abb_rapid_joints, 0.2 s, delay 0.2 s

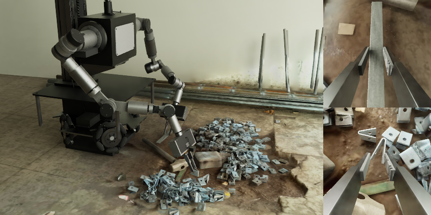R joints 129 -98 -110 -45 -9 61 36, 521 -185 41, 45 -8 -89, -18 -98 0, 24. L joints -89 -65 138 -97 -52 54 64, 266 163 42, -6 -63 -77, -100 9 0, 24. Camera 906 -1674 910, -32 88 -34, 94 35 0
T_ROB_R: MoveAbsJ [129.0,-98.0,-110.1,-45.2,-8.7,61.5,35.6], vmax, fine, tool0;
T_ROB_R: g_MoveTo 23.8;
T_ROB_L: MoveAbsJ [-88.9,-65.4,137.6,-96.5,-51.6,54.4,63.5], vmax, fine, tool0;
T_ROB_L: g_MoveTo 24.2;

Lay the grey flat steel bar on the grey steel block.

T_ROB_R: MoveAbsJ [127.2,-94.0,-109.8,-54.9,0.8,65.1,17.6], vmax, fine, tool0;
T_ROB_R: g_MoveTo 0.0;
T_ROB_L: MoveAbsJ [-93.3,-66.1,137.6,-104.9,-47.6,60.9,49.5], vmax, fine, tool0;
T_ROB_L: g_MoveTo 0.0;
